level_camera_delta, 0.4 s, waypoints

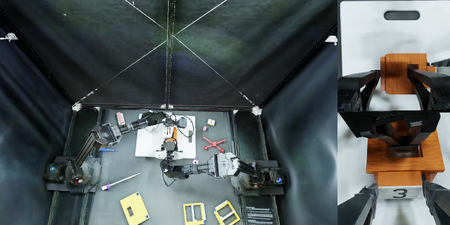R 35 1210 359, 4 50 86, 100 -1 -4, 40. L 45 1210 439, 29 96 0, -4 1 -100, 48. Camera 1254, 2 91 42, 100 -3 0

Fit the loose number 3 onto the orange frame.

R514500497499499499460 L491502504501501502455
